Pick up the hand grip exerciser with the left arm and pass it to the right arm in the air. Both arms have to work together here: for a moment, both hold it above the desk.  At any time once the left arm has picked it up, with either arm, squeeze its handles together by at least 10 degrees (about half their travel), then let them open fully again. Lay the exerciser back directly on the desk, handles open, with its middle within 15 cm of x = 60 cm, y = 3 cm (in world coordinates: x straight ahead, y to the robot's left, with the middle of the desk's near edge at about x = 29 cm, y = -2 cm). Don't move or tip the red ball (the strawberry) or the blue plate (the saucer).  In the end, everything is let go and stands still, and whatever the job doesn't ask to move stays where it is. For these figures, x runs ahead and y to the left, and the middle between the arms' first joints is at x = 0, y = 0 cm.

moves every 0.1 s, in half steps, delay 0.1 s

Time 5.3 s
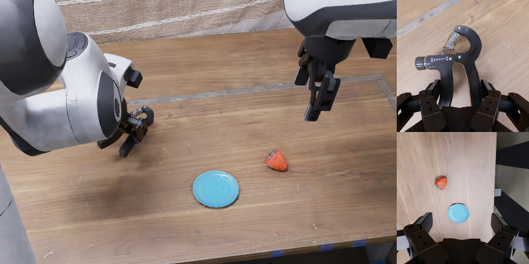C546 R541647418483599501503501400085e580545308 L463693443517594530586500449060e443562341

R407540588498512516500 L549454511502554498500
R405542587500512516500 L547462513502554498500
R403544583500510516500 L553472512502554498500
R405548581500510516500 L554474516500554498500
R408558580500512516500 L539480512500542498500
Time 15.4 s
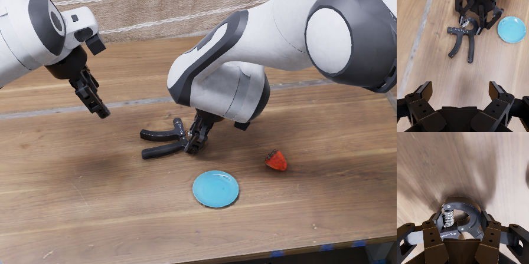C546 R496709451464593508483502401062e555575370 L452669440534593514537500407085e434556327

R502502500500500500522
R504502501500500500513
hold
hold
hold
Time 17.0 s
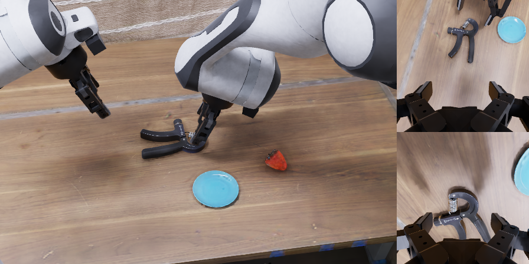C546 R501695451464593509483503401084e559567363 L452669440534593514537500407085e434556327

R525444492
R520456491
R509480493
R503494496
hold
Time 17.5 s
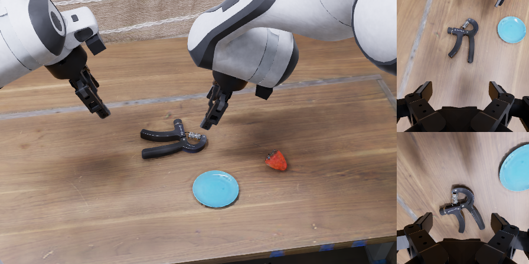C546 R505685449464593509483503401084e562561356 L452669440534593514537500407085e434556327

hold
hold
hold
hold
hold
hold
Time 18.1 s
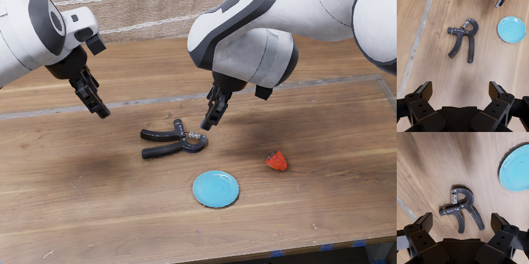C546 R505685449464593509483503401084e562561356 L452669440534593514537500407085e434556327

hold
hold
hold
hold
hold
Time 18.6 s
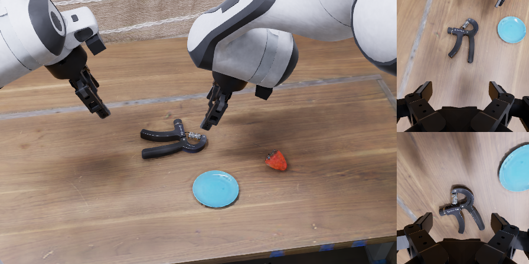C546 R505685449464593508483502401084e562561356 L452669440534593514537500407085e434556327

hold
hold
hold
hold
hold
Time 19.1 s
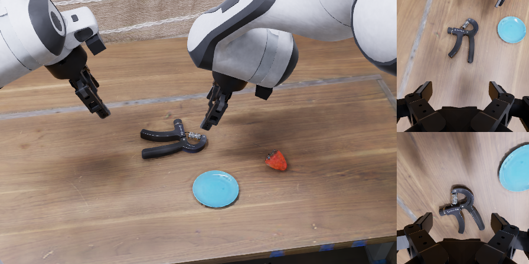C546 R505685449464593508483502401084e562561356 L452669440534593514537500407085e434556327

done
